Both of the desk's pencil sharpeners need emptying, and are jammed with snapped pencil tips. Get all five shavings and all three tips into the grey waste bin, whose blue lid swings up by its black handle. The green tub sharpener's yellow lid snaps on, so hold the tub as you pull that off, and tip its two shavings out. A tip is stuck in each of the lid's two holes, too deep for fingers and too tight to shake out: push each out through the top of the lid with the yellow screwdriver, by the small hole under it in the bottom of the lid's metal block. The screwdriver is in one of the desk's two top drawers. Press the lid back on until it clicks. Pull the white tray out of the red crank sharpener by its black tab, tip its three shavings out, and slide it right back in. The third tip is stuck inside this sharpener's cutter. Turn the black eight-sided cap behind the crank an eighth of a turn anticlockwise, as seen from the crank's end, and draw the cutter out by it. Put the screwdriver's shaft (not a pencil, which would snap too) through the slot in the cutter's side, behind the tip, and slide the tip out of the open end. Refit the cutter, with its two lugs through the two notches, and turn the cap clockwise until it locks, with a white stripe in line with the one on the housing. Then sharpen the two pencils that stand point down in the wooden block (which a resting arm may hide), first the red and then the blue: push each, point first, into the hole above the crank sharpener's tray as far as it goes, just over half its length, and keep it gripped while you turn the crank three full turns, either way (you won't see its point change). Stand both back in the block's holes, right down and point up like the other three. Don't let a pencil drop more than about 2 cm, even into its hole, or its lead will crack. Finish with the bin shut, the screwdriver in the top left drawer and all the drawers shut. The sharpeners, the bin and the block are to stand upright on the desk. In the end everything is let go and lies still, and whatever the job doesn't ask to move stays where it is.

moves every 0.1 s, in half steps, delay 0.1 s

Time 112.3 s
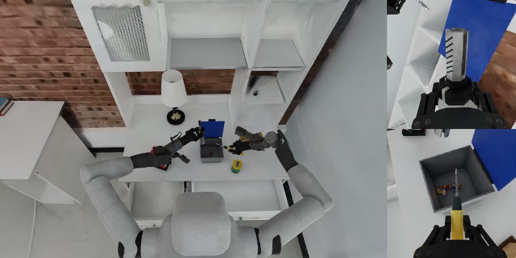C556 R553771399431569521530501595020e625716311 L511744414576510564438540567050e405699327

R452502460494500498490 L442502507482482501490e464498468
R452504458494502498490 L448502503484484501490e466502470
R450510456494504496490 L448500503482484499490
R441510449494500496490 L444500503480484499490
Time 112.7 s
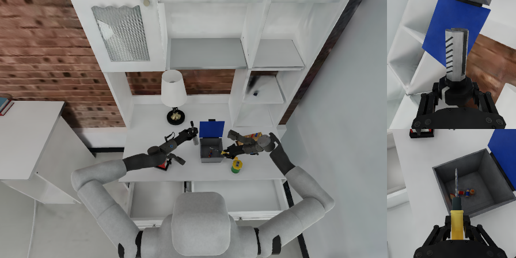C556 R544772392433572519532505595020e626716310 L501745414568520570431548554050e399697321

R462506466 L464496504488490499490
R462510468494500498490 L464498504488490499490
R454514462494504496490 L454502502484486501490
R442516451492502496490e492524504 L440500505482482501490
